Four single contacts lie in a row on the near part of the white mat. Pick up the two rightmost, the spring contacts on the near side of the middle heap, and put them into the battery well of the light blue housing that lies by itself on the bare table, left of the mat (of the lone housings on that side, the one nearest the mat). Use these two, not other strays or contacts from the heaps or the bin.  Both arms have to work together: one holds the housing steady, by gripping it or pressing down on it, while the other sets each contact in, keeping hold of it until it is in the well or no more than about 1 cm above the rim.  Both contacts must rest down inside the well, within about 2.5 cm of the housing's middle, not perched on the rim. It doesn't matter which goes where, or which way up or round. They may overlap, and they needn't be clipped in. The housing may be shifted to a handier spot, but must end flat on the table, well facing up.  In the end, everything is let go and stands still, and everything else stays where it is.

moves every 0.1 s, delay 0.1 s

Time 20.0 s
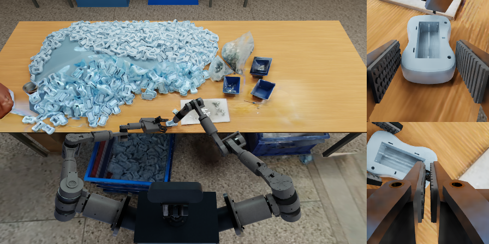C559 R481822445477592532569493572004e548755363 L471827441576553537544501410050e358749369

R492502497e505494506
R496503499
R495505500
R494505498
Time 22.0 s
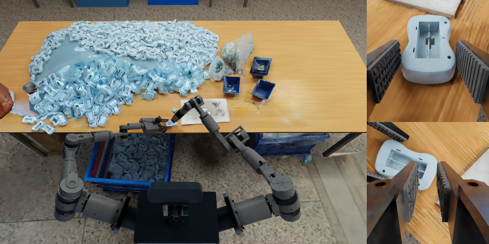C559 R481817444476591533569492572017e553752367 L471828441576554537544501410050e358749369

R503501501499502500500e500499501
R511503505497508500500e501497502
R522505510495515500500e502494504
R532507513494521500500e504493506
R540508514493526500500e506492507
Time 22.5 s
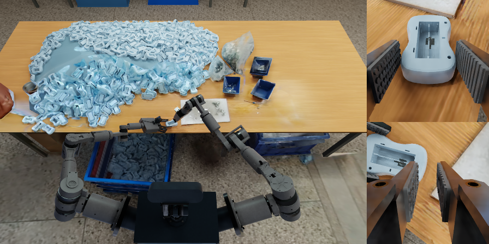C559 R487819446481593531580497560017e553751368 L471828441576554537544501410050e358749369

R543508513493529500500e506491507
R545508511493531500500e506489508
R546507509493531500500e506489508
R543505506494529499500e505489507
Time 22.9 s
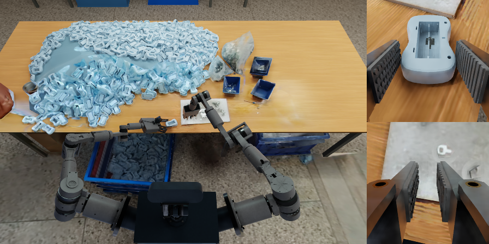C559 R506823450494596526598501518017e555747371 L471828441576554537544501410050e358749369

R538504503495527499500e505490507
R530503501496522500500e506492505
R524502500497517500500e505494504
R514501500499510499500e503497502
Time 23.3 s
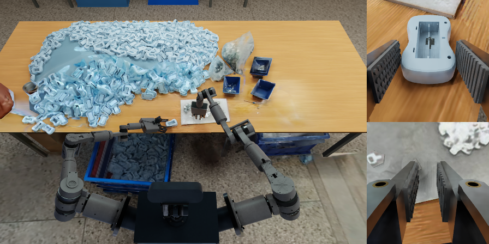C559 R521825451503598519598500480017e557742373 L471828441576554537544501410050e358749369

R505500500500503499500e501499501
hold
hold
hold
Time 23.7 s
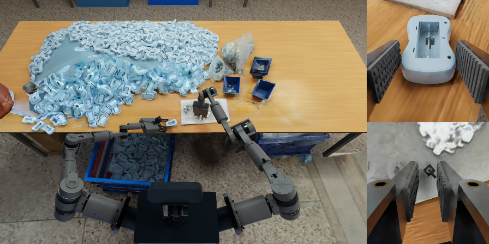C559 R524825451506598518597499474017e557741374 L471828441576554537544501410050e358749369

hold
R500505502
R499509502
R499509501
R499507502500500501500
R499505501
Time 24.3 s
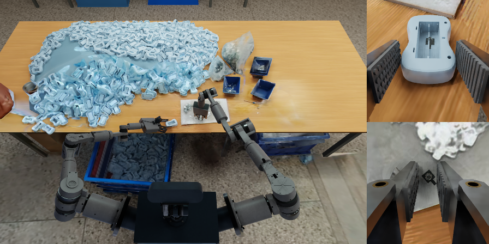C559 R524828452506598518597499474017e556740374 L471828441576554537544501410050e358749369

R500505500
R500503500
R500501500
R500501500500500500489
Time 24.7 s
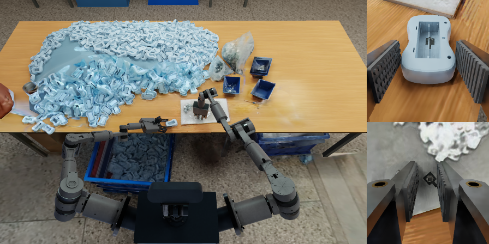C559 R524828453505598519597500474017e556739374 L471828441576554537544501410050e358749369

R500501500500500500489
R500501500500500500493
hold
hold
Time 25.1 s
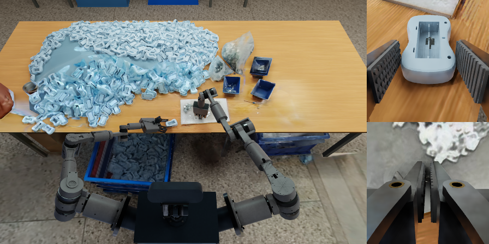C559 R524828454505598519597500475004e556738375 L471828441576554537544501410050e358749369

hold
R494488500
R488476499
R491483501
R496494502e499493502
R499498501
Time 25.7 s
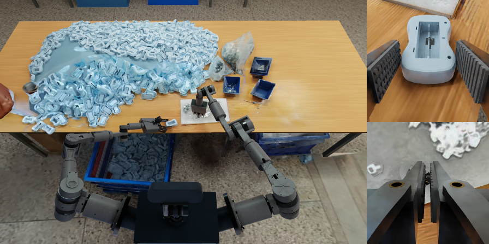C559 R521823453505598519597500475004e554735375 L471828441576554537544501410050e358749369

R502500501
hold
hold
hold
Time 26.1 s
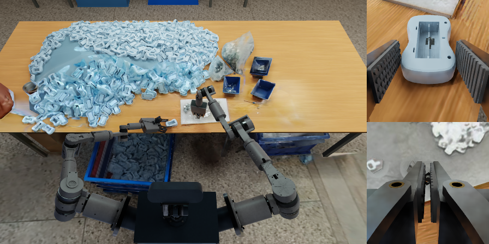C559 R520824452505598518597500475004e554735375 L471828441576554537544501410050e358749369

hold
R496500501501498501500e500502499
R483499501503492502500e499509497
R468499500505485502500e496517493
R455499494506480503500e496523490
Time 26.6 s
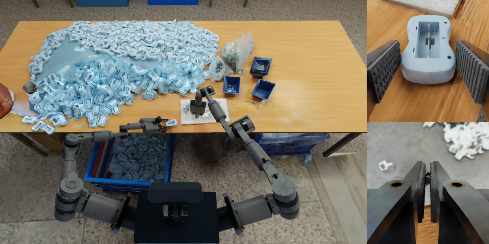C559 R516823454502597522599502483004e555738374 L471828441576554537544501410050e358749369

R443498485507476505500e498529487
R441497478507474506500e501531486
R445496473506476505500e500527486
R456495474505481504500e499521488
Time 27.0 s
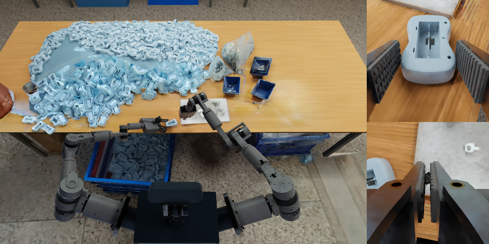C559 R492821447485594530598509520004e554749369 L471828441576554537544501410050e358749369

R473497483503489503500e501513493
R490500493501496501500e501505497
hold
hold
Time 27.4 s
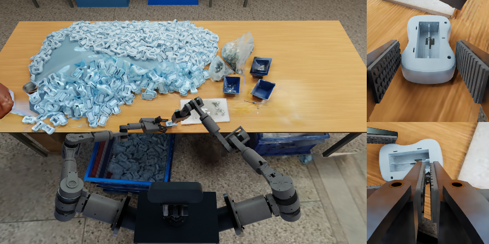C559 R482820441477593530593512534004e553753366 L471828441576554537544501410050e358749369

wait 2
R494501501
R488502501
R489501501
R488502502
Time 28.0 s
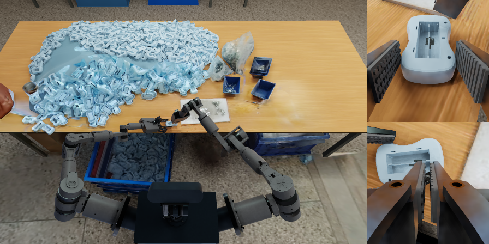C559 R480822441478593530593511534004e551752366 L471828441576554537544501410050e358749369

R486502502e491483504
R489502501e494484504
R492502502
R491504501
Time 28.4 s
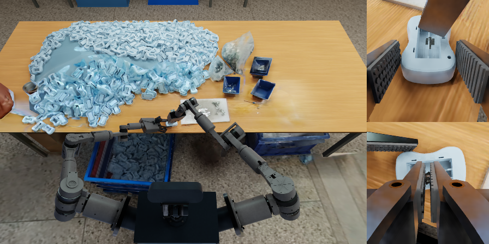C559 R475823442478593530593512534004e547746367 L471828441576554537544501410050e358749369

R491505501
R493503500
R496502499
R499502500
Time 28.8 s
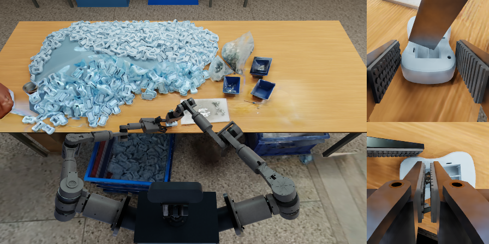C559 R472824443478593530593512534004e543742367 L471828441576554537544501410050e358749369

R500501500500500500509
R500500500500500500509e503497503
R500500500500500500507e503497503
hold
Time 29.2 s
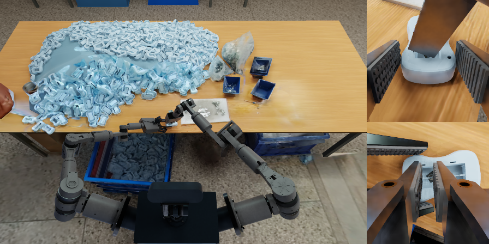C559 R471825442477593530593512534011e542741367 L471828441576554537544501410050e358749369

hold
hold
hold
R509486500500500500507
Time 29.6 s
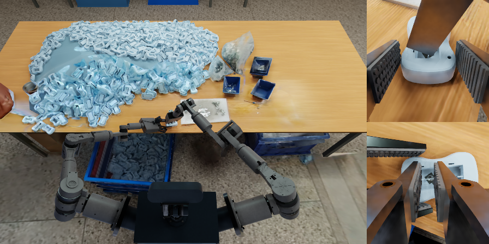C559 R471825443478593530593511534011e543741367 L471828441576554537544501410050e358749369

R518472500500500500507
R513482503501500500506
R503495503
hold
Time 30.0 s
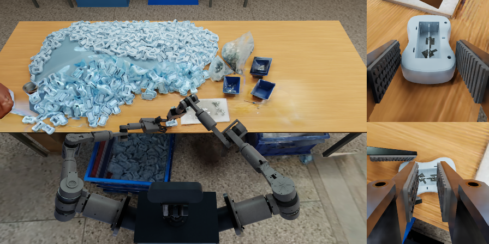C559 R476816443477592531593511534017e549743369 L471828441576554537544501410050e358749369

hold
hold
hold
L500500500500501500522
L500500499500501500522
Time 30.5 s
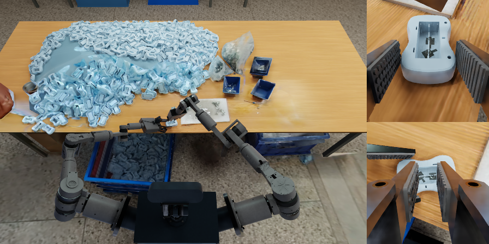C559 R476817443478592531593511534017e549744369 L471828441576553537544500410052e358749369

L500500500500500500518
L500500500500500500506
hold
hold
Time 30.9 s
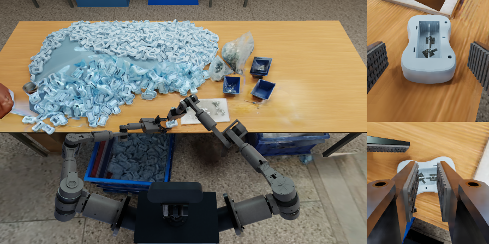C559 R476817443478592531593511534017e550744370 L471828441576553537543500410071e357748369

hold
R513482500 L489482494
R526464500 L477464488
R518476503 L484475494
R505494503 L494493501
hold
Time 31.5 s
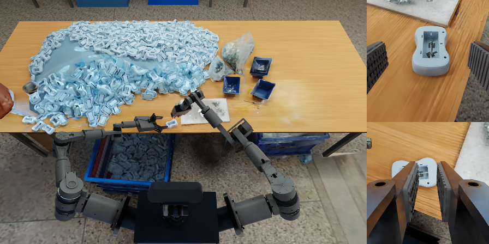C559 R483807444478592531593511534017e556745372 L465819439576553537544501410071e349742368

hold
hold
hold
hold
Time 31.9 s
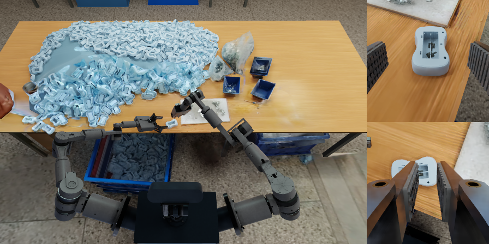C559 R483807443478592531593511534017e556745372 L465819439576553537544501410071e349742368

hold
hold
hold
hold
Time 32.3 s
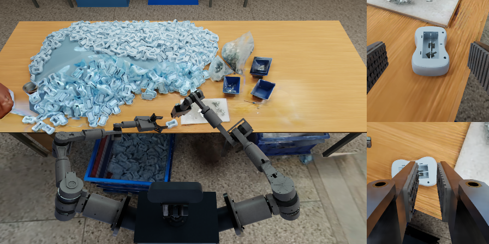C559 R483807443478592531593511534017e556745372 L465819439576553537544501410071e349742368

hold
hold
hold
hold
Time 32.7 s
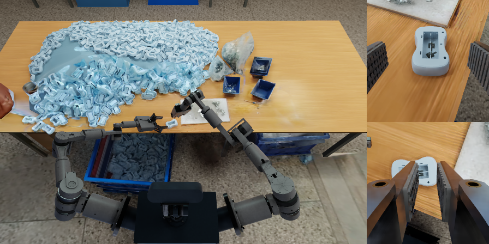C559 R483807443478592531593511534017e556745372 L465819439576553537544501410071e349742368

done
